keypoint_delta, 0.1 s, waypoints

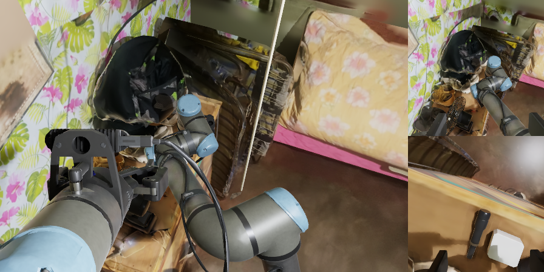R -58 1228 715, -2 99 11, 5 11 -99, 88. L -126 498 253, 0 70 71, 100 0 0, 87. Camera 1313, 0 85 52, 100 0 0

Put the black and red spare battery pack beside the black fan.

R493504477458489512527507521 L499499500501501500501501500
